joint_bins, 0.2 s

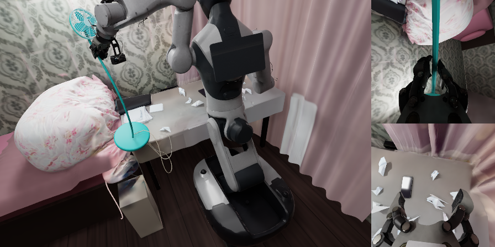R joints -89 -79 93 -127 -78 -2 65, 454 -249 234, 80 10 -59, 14 -99 2, 121. L joints 76 103 8 -110 120 57 20, 66 624 651, 53 51 -68, -60 79 12, 13. Camera -968 505 915, 76 -18 -62, -34 -93 -14

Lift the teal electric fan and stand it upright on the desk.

128 128 128 128 128 128 128 255 104 141 93 118 126 128 145 0
